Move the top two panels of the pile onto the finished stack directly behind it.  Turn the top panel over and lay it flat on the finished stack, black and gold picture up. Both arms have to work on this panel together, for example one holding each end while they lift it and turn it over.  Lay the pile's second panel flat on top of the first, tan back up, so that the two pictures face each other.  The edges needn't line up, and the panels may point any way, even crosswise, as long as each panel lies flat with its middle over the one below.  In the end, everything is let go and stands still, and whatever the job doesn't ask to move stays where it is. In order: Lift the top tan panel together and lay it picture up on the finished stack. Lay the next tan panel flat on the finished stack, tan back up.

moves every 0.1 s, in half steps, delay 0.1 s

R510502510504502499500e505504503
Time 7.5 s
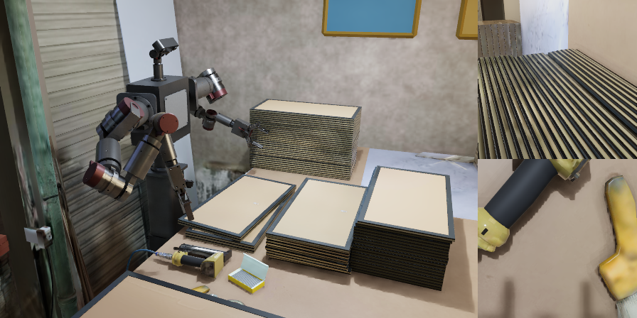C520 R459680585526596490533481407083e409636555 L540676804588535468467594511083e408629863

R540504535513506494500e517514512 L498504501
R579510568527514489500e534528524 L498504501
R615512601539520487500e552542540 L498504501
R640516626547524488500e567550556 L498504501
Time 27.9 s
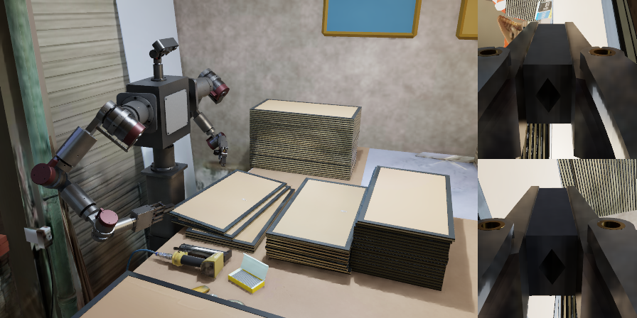C520 R432701654558510581524403494000e338648602 L480700779505513401479597512000e427647870

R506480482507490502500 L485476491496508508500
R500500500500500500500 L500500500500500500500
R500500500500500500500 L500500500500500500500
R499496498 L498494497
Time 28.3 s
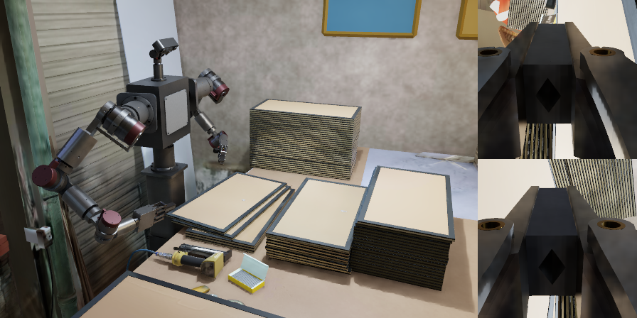C520 R432698652555509583526404493000e340649598 L478698779502512401476597511000e428647871

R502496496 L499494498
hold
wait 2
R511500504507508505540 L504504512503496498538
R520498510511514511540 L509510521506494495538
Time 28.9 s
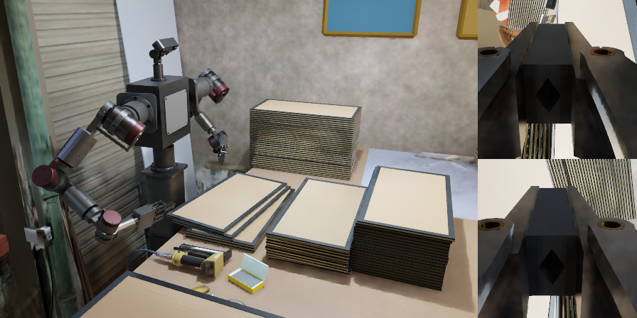C520 R433698652555508583526404491004e340649598 L478697779502512401476596511004e428646871

R524498511514516514540 L510510525506492495531
R521498511516516513540 L510510525506492495511
R523498513516518513540 L511510524508492497500
R523498513516518513530 L511510524508492497500
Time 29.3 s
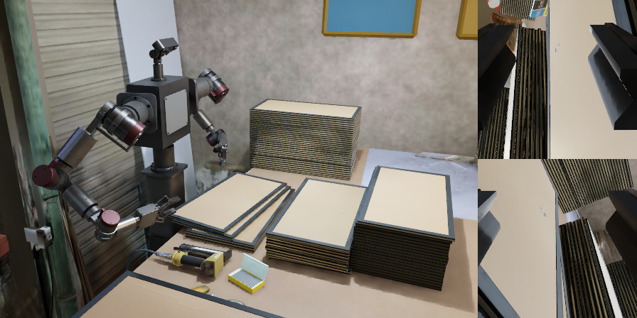C520 R438698654564506577534408479061e339649604 L480699784507517402479597515038e425644871

R521498514514516512513 L510510525506494495500
R523498513513516513500 L510510525506492495500
R521498511514518514500 L511510524506492495500
R520498512516518513500 L510510525508492497500
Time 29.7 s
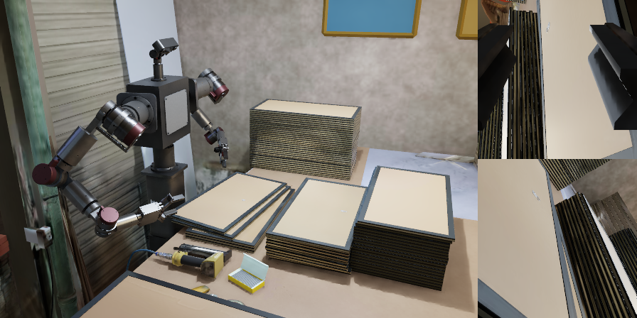C520 R443697656572505569539415465082e336648610 L483701789513521403482597519038e423641872

R521498514516516513500 L510510525508492497500
R523498513516516513500 L510510525506492495500
R521500511513516513500 L511510524506494495500
R519500511511516511500 L510510523506494495500
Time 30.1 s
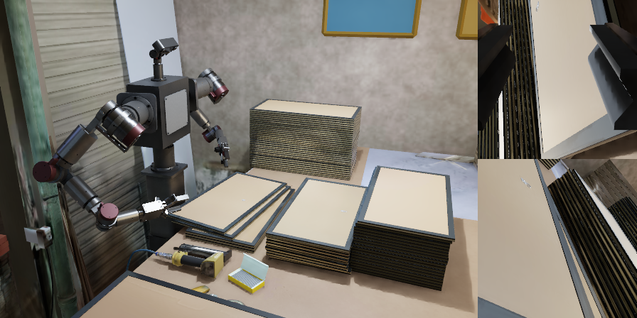C520 R447697659580505560542423451082e334647617 L485703794519525405484596522038e421639871

R516498510511514511500 L509508521506494495500
R515498509510512510500 L506506518506494498500
R513500507508510507500 L507506515504494499500
R512500506508510507500 L506506513503496498500
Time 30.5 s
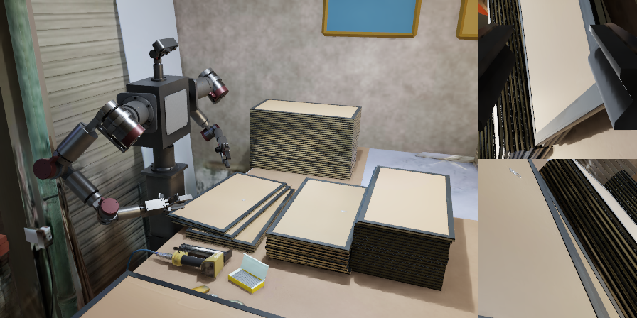C520 R451697660585507553542430442082e332645623 L487705798523529407485595526038e419638871

R512500506508508507500 L506506513503496498500
R511500507508508507500 L504504512503496498500
R509500505508508507500 L504504512503496498500
R507500505507506505500 L505504509
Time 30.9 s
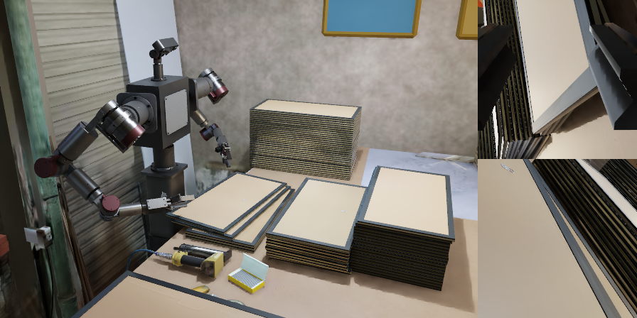C520 R453697661587508548542436435082e332644627 L488706800526530408486595528038e418637870

R507500505504504505500 L503504508502498499500
R507500505504504505500 L503502508503498498500
R505500503502504503500 L503502508
R505500503504504502500 L502502506502498499500
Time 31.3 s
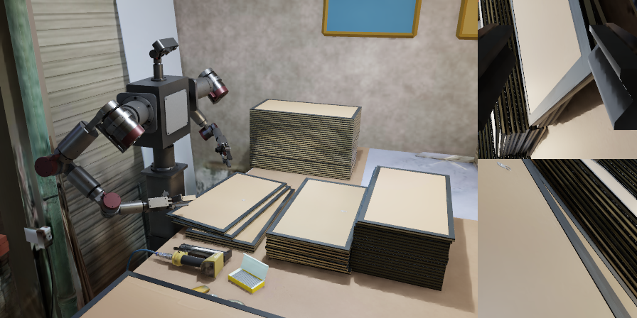C520 R455697662588510546542439432082e332643629 L488707802528532409487595529038e417637870

R505500503505504503500 L504502505
R504498502504504505500 L504502505502498499500
R504498502 L502502506
R502500503501504502500 L502502506
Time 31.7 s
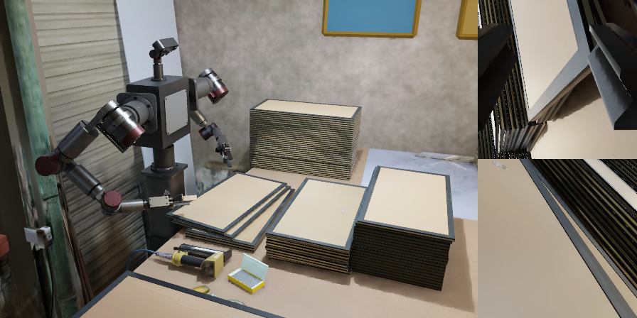C520 R456697663590511543541442430082e331642631 L489707803529532410487595530038e417637870

R502500503504504502500 L502502503502498499500
R504500502 L502502503
R504500502502502503500 L501502504
R504500502 L502502506502498499500
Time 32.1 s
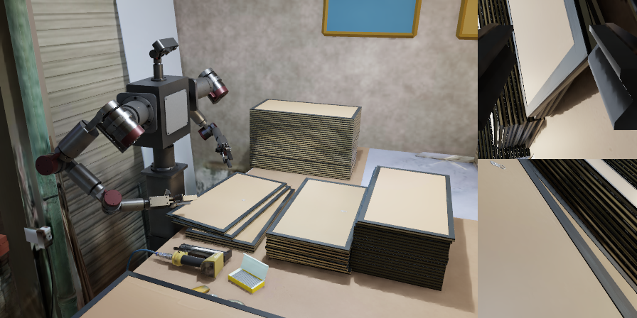C520 R457697663590511542540444428082e331642632 L489708804531533411487594530038e416637870

R504500502501504502500 L504500505
R504500502502504503500 L502500503
R502500503 L501502504502498499500
R502500503503502500500 L502502506
